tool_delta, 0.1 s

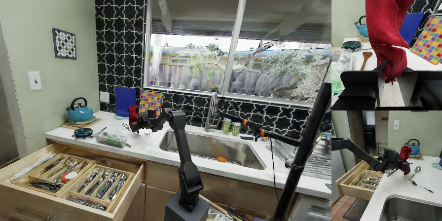R -174 412 1012, -67 25 69, 69 -12 72, 15. Camera 554, 2 28 96, 100 -9 0

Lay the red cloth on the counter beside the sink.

R508509471493472517497
